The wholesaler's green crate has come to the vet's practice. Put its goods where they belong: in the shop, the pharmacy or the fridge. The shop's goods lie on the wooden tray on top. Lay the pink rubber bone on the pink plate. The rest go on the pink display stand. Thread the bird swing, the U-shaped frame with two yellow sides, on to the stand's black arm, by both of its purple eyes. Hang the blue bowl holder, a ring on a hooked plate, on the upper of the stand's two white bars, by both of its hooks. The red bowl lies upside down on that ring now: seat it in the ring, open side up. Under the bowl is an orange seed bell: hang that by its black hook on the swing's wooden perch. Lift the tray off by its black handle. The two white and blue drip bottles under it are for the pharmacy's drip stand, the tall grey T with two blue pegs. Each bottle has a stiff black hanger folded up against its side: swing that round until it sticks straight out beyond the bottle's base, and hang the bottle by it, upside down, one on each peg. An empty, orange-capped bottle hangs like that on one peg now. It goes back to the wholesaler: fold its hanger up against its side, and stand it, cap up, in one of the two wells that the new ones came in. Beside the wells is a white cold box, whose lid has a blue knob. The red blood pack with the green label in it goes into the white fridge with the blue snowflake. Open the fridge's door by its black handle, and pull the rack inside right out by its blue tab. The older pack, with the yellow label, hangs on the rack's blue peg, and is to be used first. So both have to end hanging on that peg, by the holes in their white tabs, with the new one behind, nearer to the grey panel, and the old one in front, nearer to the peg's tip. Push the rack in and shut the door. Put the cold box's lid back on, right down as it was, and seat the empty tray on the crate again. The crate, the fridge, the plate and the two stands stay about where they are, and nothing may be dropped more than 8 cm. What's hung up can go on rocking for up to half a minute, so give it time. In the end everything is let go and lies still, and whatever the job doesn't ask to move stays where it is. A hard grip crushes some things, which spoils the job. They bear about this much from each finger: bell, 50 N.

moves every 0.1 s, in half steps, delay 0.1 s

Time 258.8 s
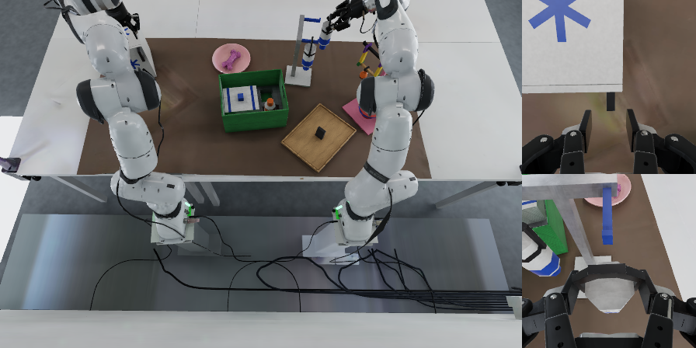C569 R572725515427567509515504599062e604678390 L364728497501600504595498530038e399667380

L512534490492498500500
L506524494494498500500
L502512496
L496502500
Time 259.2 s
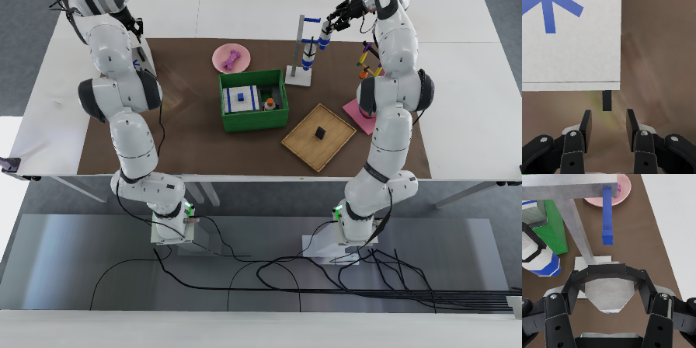C569 R572725515427567509515504599062e604678390 L366732496501600500595498530038e400668381

L496498500
L498496500
L500496500
L502496502
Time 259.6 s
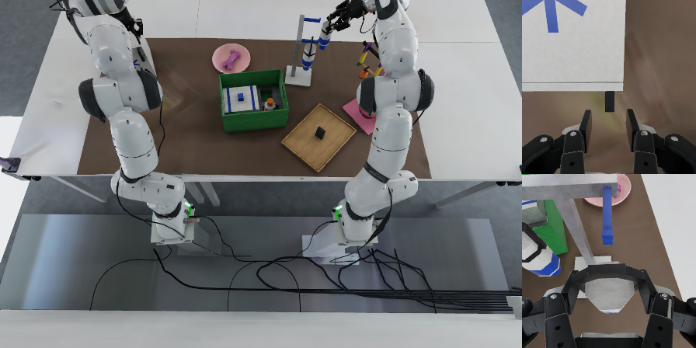C569 R572725515427567509515504599062e604678390 L365733496501600500595499531038e400668381

L504496502
L504496502
L502496502
L502496500
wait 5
R490500500
R482498503
R476498503
R476498505
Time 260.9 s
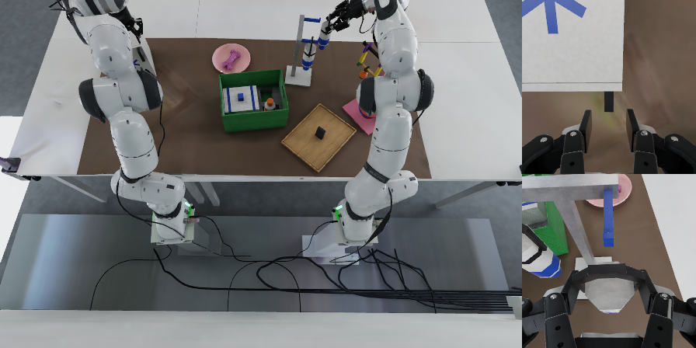C569 R570725515427567508515504599062e603678390 L365733496501600500595499531038e400668381

R478498509
R480496511
R480496513
R482496513504504500490
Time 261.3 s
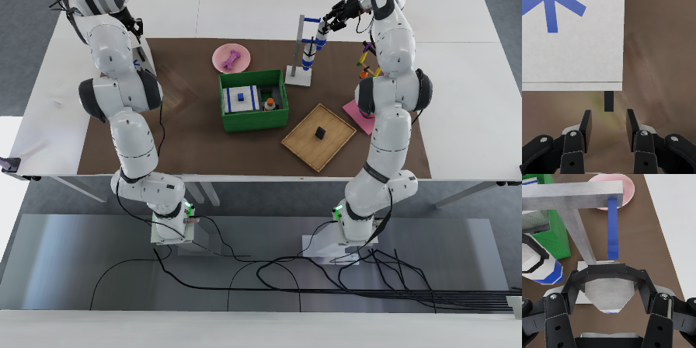C569 R568724514427567507514505599062e602678390 L365733496501600500595499531038e400668381

R488498512
R494498510
R498500508
R500500508
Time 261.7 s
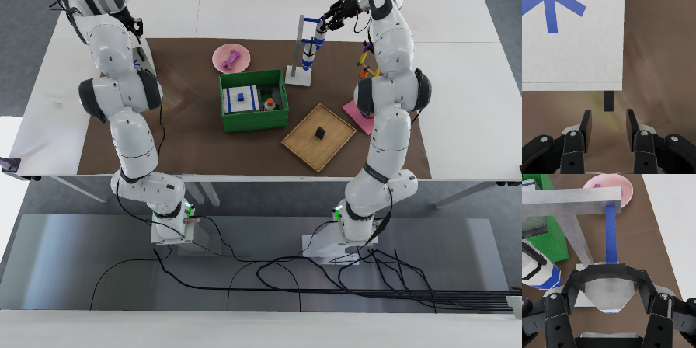C569 R566724515427568509515504599062e601678390 L365733496501600500595499531038e400668381

R498500506
hold
hold
hold
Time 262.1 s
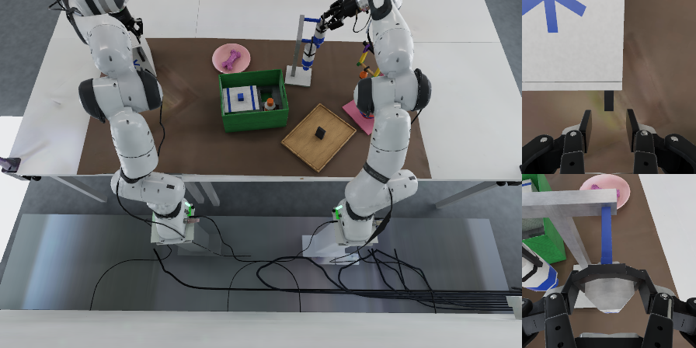C569 R566724516427568510516503599062e601678390 L365732496501600500595499531038e400668381

R504500498
R504500498
hold
hold
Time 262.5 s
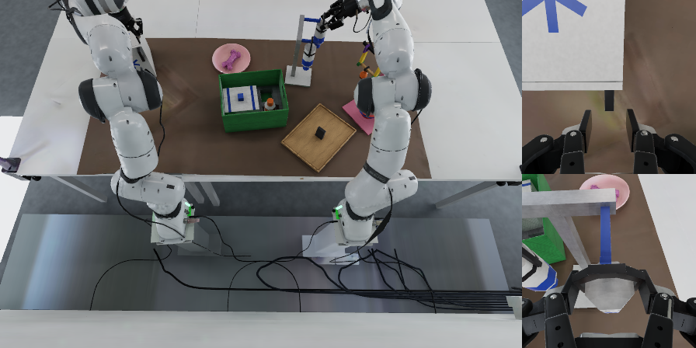C569 R566724516427567510516503599062e601678390 L365732496501600500595499531038e400668381

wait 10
R488502500
R476502501500502500490
R466504503
R458504507
R456502508
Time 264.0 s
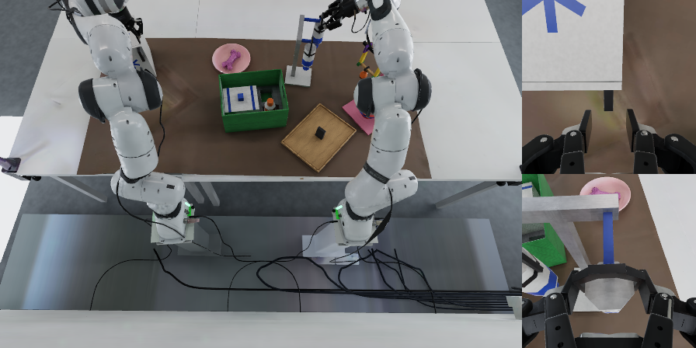C569 R562724516426567510516503599062e601677390 L365732496501600500595499531038e400668381

R456502510
R470502509
R480510509
R488518508
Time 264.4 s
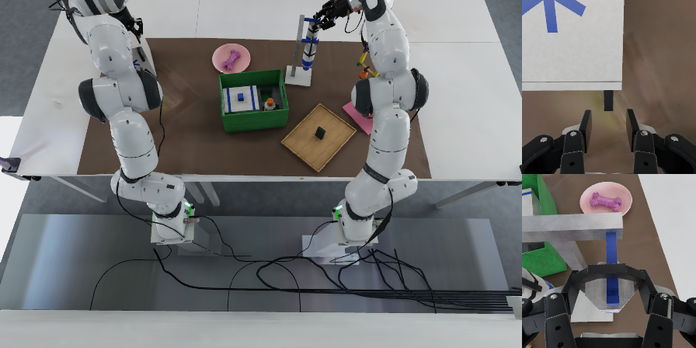C569 R557724516426567510516503599062e599677390 L365732496501600500595499531038e400668381

R492522508
R494524508
R494524508
R494524510
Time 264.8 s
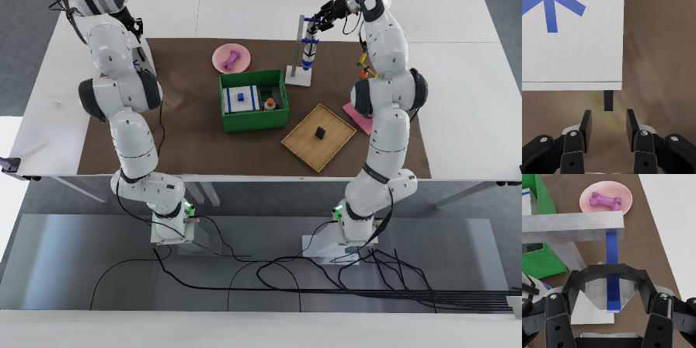C569 R556726516426567510517504598062e599677390 L365732496501600500595499531038e400668381

R496524510
R496520510
R498514510
R498514508
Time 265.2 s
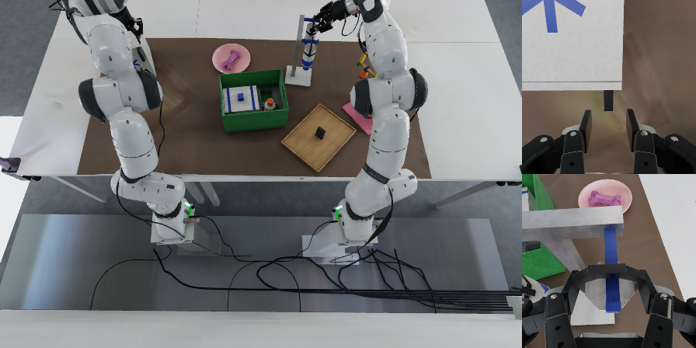C569 R556728516426567510518504598062e598677389 L365732496501600500595499531038e400668381

R498514508
R496514508
R496514508
R498512506
R498512506
R498512506
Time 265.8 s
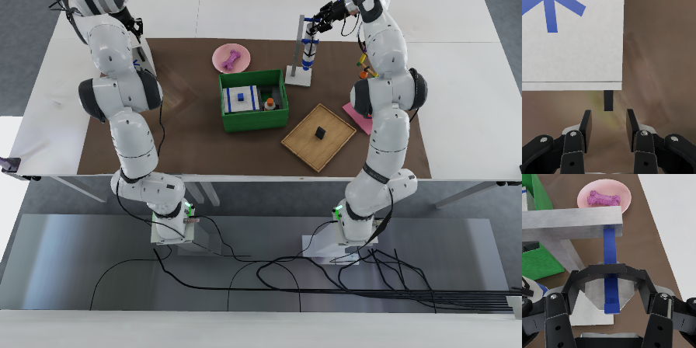C569 R555728517426567511517503598062e598677389 L365732496501600500595499531038e400668381

R500512506
R500512506
R500506502 L500524502
R500500498 L500546502
R500500498498500500522 L500566502
R500500498498500500522 L498578506
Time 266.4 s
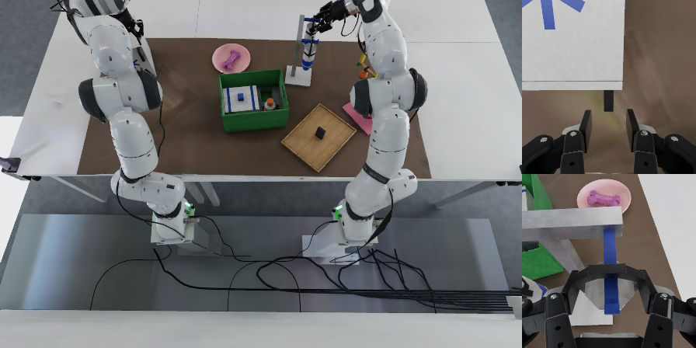C569 R555728517426567511517503598062e598677389 L365735495502600499595499531038e400668381

R516488495498500500522 L498574508
R532472493500500500517 L498564508
R556450490500500500505 L498542510
R574434487 L496524512
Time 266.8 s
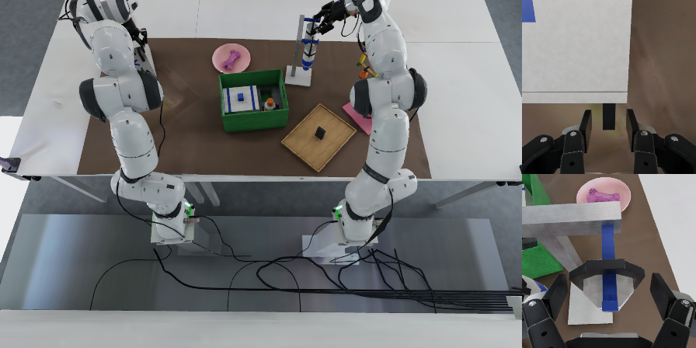C569 R557729517427567511518503598084e599678390 L366745494502600499595498532038e400668381

R583420479498500500500 L496512512
R587416473 L496506514
R568424452490508494470 L496506514
R550436430484516489470 L496506514
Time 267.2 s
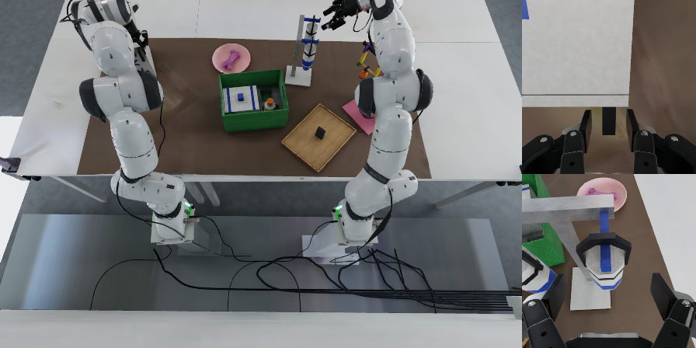C569 R567721516426567512519503598084e602676388 L366746494502600499595498532038e401668381

R521452407477524483471 L496508510502500504462
R498464390473528479486 L498508508502500504462
R486472380473532479500 L500508498500506502464
R482476375473532479500 L500508488500512502480
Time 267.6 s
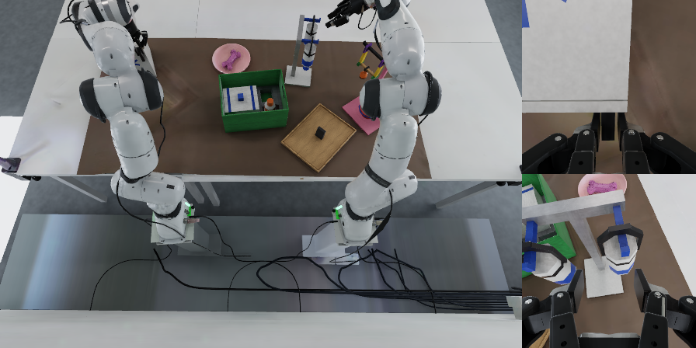C569 R570716508433573513529510595054e602669380 L365747496502600500595498531017e401668381

R486480374473534481500 L501508472498522502487
R492482376475534481500 L503508460498532502487
R496484378475534481500 L500508442500544502487
R496484380475534479500 L497508428500552504490
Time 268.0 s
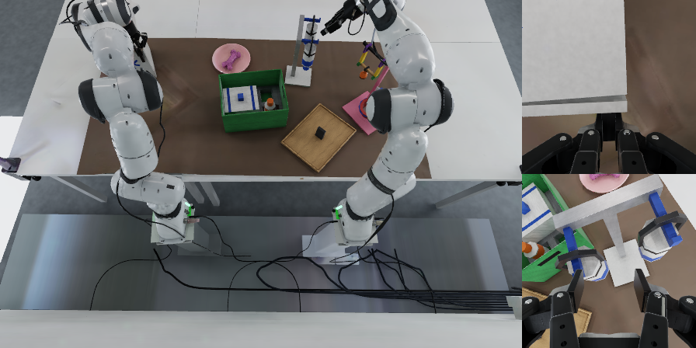C569 R565714493443581513545518587054e602660365 L365747494502600500597498522013e400667379

R490484382475534479500 L491508420500558504490
R484482386477534479500 L485508418500560504490
R476484393479534479500 L479508419502560504490
R472486399481534479500 L473508421502560504490
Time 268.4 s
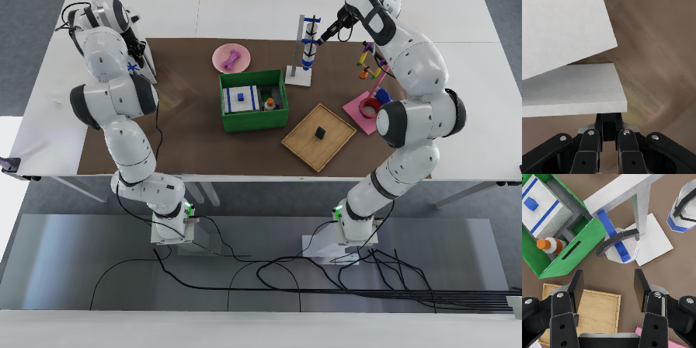C569 R561713479453588509560524576054e604655353 L365747485502600500600498495014e399662371

R467492407483534479500 L467508423502560504490
R461496415485534479500 L463508427502560504490
R455500428487534478500 L458508431502558504490
R450502438489532478500 L454508436502558504490
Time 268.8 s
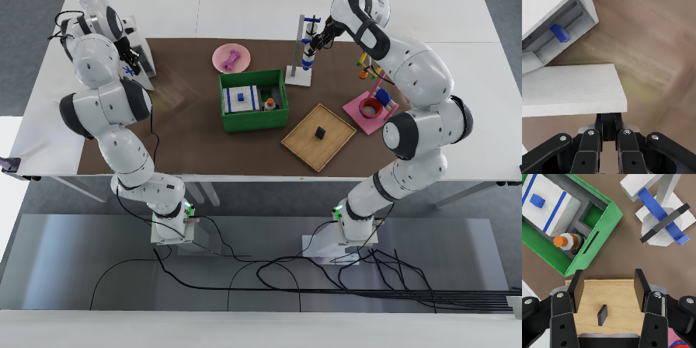C569 R550714465464593505574525562054e606653345 L360747474503600500593497462014e397658362

R444504452491530480500 L448508440502558504490
R443504462493528482500 L444508442502558504490
R441506474497526482500 L440508448502558506490
R439510486497524482500 L436508452502558506490
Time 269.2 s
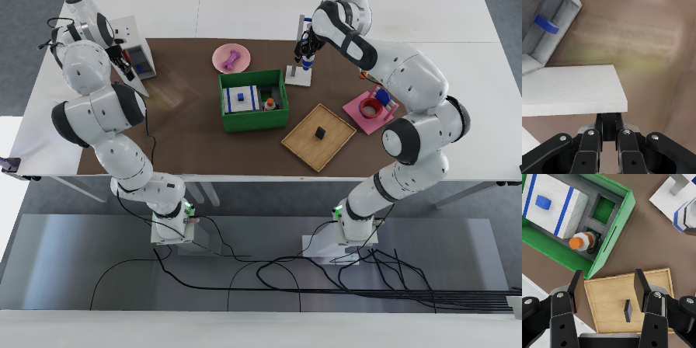C569 R539715458470595503582523553054e604653344 L354747466503600500580497440014e395656357

R436514494499524484500 L434510458502558506490
R434514502499522484500 L431510462502558506490
R432510508499522484500 L429510469502558506490
R428506511499522482500 L427510473502558508490
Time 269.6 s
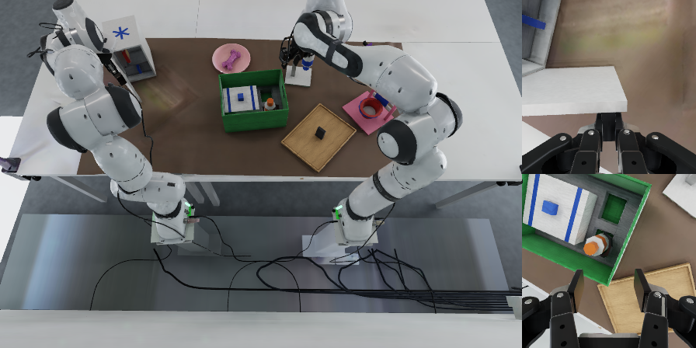C569 R525720453477597503588520544054e599654347 L345747460504600500555498417013e394655354

R426504515501522482500 L425510481500556508490
R426502513501522482500 L423510485500556506490
R426502513499522484500 L430510490498550506490
R428502511499522484500 L434510494496546506490
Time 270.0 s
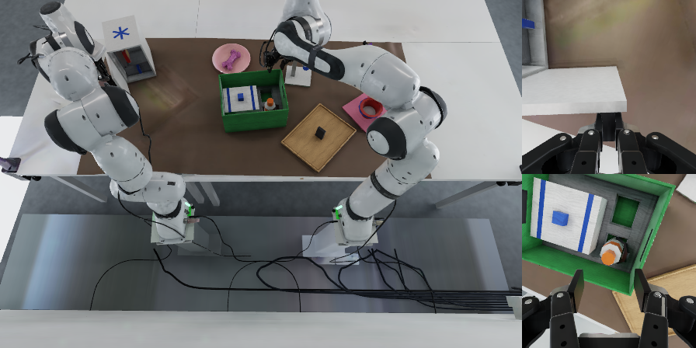C569 R513724452481598503592516537054e594656351 L336747458503600502532501405013e392656354

R428500511499522482500 L446510498496536504490
R428500511499522482500 L454510500494528502490
R424500513499524482500 L468510501494518502490
R424502513499524482500 L480510501494510500490
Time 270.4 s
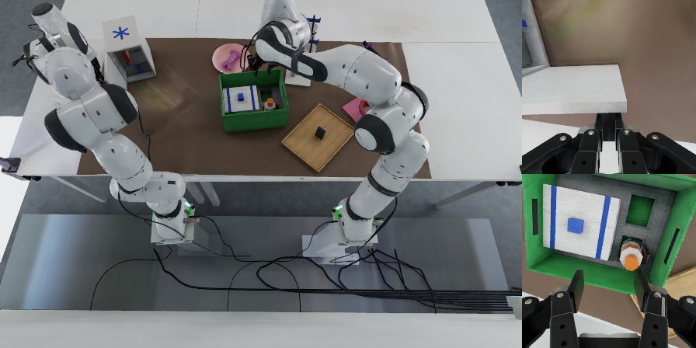C569 R498728450488599501595511528054e585660358 L329747457501600503513503401013e392656355

R424506515501522484500 L486510500494504500490
R427508517501522484500 L490510500494502500490
R431518518501522484500 L490510500
R437524518501520484500 L490510500
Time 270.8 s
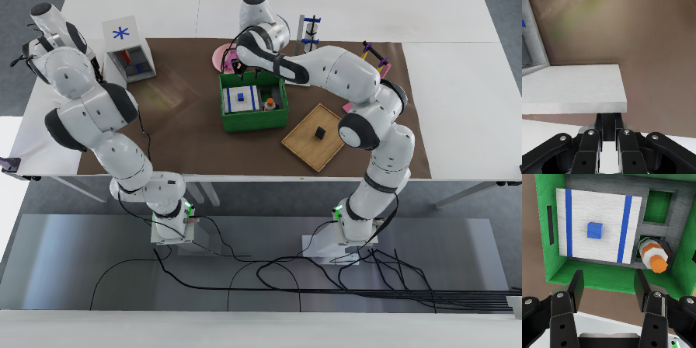C569 R487732448493600499598507521054e576665363 L329747457501600503512503401013e392656356

R461512521504516488500 L490510500
R477520525504514490500 L490510500
R493520524506512492500 L490510500
R501522522506510492500 L490510500
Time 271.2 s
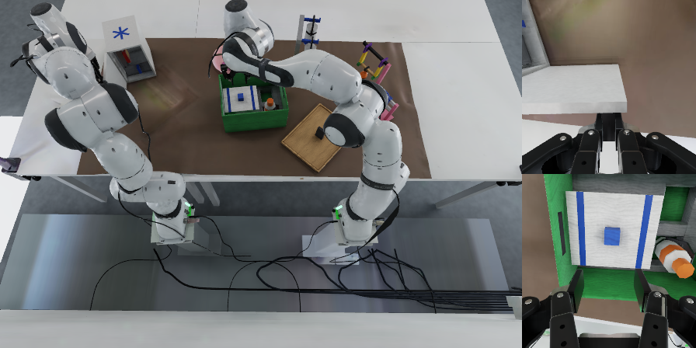C569 R478739448497600498599504516054e569672368 L329747457501600503512503401013e392656356

R505508520506508494500 L490510500
R505504520508508496500 L490510500
R507502520508508498500 L490510500
R507504518508508498500 L490510500
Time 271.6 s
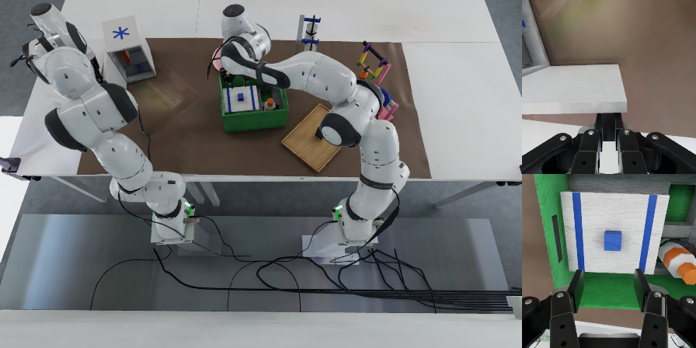C569 R477744448498600497599502515054e567674369 L329747457501600503512503401013e392656356

R511506516508508496500 L490510500
R512506514508506496500 L490510500
R512504514508506496500 L490510500
R512502514508506496500 L490510500
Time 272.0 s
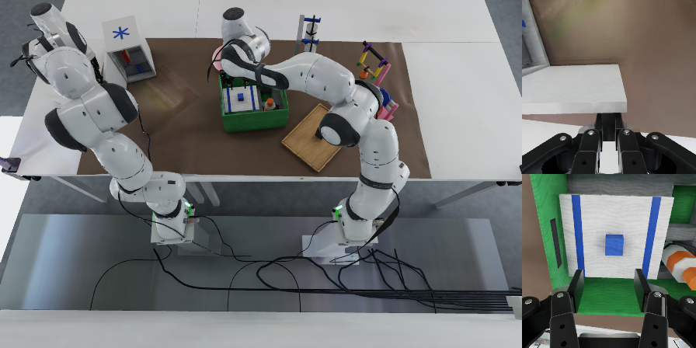C569 R477748449498600497599502514054e567674370 L329747457501600503512503401013e392656356

R512502514508506496500 L490510500
R513496516508506496500 L490510500
R513492516508506496500 L490510500
R513486516508506498500 L490510500
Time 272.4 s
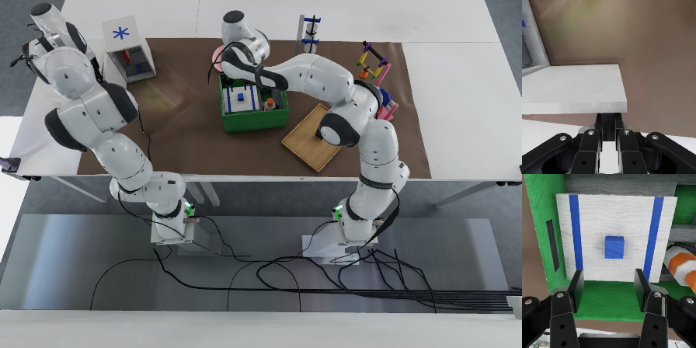C569 R477750449498600497599502514054e566674370 L329747457501600503512503401013e392656356

R513484516508506498500 L490510500
R512484514508506498500 L490510500
R512484510506506498500 L490510500
R510484506 L490510500
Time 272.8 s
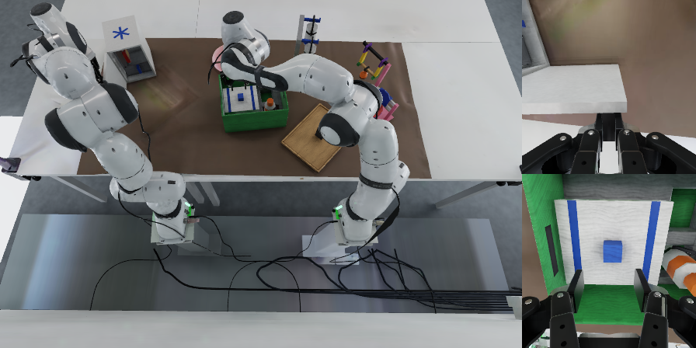C569 R477750450499600499599501513054e567674370 L329747457501600503512503401013e392656356

R508486502 L490510500
R508492500 L490510500
R506498498 L490510500
R504504496 L490510500
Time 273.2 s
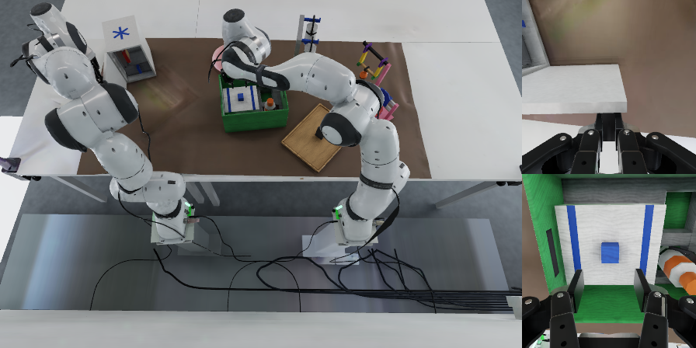C569 R478748451499600501599501511054e567674370 L329747457501600503512503401013e392656356

R502504496 L490510500
R502504496 L490510500
L492510500
L492510500
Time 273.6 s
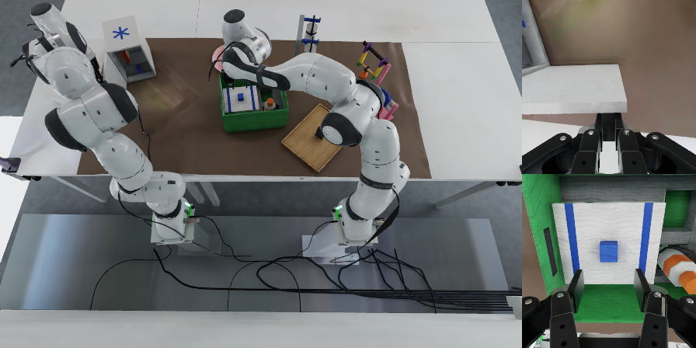C569 R478748451499600500599501511054e568674369 L329747457501600503512503401013e392656356

L492510500
L492510500
R500518502 L496506500498500500490
R500540502 L500500500500500500490
R498558502 L500500500500500500521
R496570504 L500500500500500500521
R496566506502498500500 L498470500498498500521
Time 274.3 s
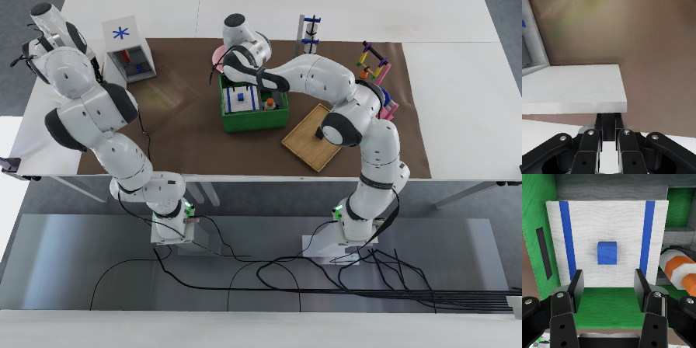C569 R479753450500600500599500511054e568673369 L329747457501600503512502401018e392656356

R494562508 L496440502498498500511
R492554510 L494412502
R490550510 L508402504500484496500
R490546512 L520404505502468494500
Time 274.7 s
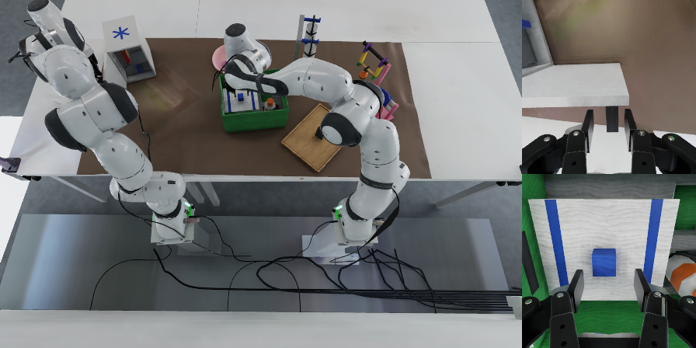C569 R480761449500600500599500512054e567674370 L328742458501600503512503401034e392656356

R490534512 L534428507506454490500
R490522512 L546452506510448488500
R490514512 L552470506512444488500
R490510512 L554480506512444488500
